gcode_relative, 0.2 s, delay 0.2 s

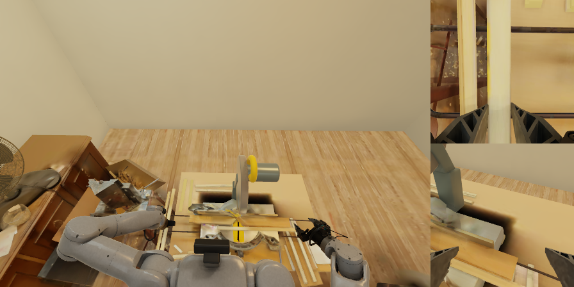R 249 -419 299, 76 25 -60, 33 -94 2, 78. L 273 295 89, 14 0 -99, 0 -100 0, 19. Camera -80 -26 1239, 66 4 -75, 3 -100 -2

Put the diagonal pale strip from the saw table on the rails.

T2 G91 G1 X-0.3 Y0.2 Z-3.0 A0.0 B0.0 C0.0 S0.0
